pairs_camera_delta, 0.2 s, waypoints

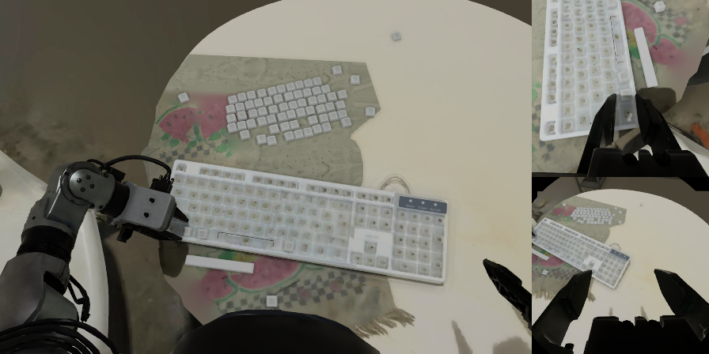R 295 88 514, -29 -45 85, 94 -30 16, 82. L -134 79 694, 65 42 63, -32 91 -28, 24. Camera 699, 0 -38 -92

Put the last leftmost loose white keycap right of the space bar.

R: position x=+0 y=+0 z=+0 | L: position x=+0 y=-4 z=-12 rotation rx=-0.2 ry=-0.1 rz=-0.6 grip=+1
